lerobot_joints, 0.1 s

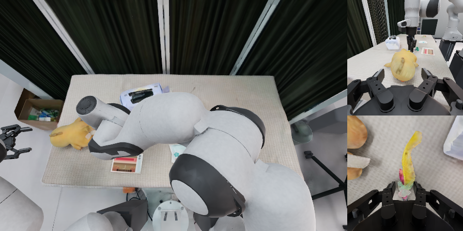R joints 27 44 27 -101 -28 138 -7, 401 266 26, 0 0 -100, 51 -86 0, 42. L joints 43 58 31 -82 -59 59 116, 356 616 106, 27 -93 -26, -96 -28 0, 85. Camera 170 -2 831, 39 -1 -92, 1 -100 1
{"right_j1.pos": 26.9, "right_j2.pos": 43.7, "right_j3.pos": 27.0, "right_j4.pos": -101.4, "right_j5.pos": -28.4, "right_j6.pos": 138.2, "right_j7.pos": -6.7, "right_grip.pos": 49, "left_j1.pos": 43.2, "left_j2.pos": 58.0, "left_j3.pos": 31.3, "left_j4.pos": -82.1, "left_j5.pos": -58.8, "left_j6.pos": 58.6, "left_j7.pos": 116.3, "left_grip.pos": 99}

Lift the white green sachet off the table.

{"right_j1.pos": 25.5, "right_j2.pos": 38.5, "right_j3.pos": 28.9, "right_j4.pos": -103.3, "right_j5.pos": -25.5, "right_j6.pos": 135.1, "right_j7.pos": -6.4, "right_grip.pos": 3, "left_j1.pos": 43.2, "left_j2.pos": 58.0, "left_j3.pos": 31.3, "left_j4.pos": -82.1, "left_j5.pos": -58.8, "left_j6.pos": 58.6, "left_j7.pos": 116.3, "left_grip.pos": 100}
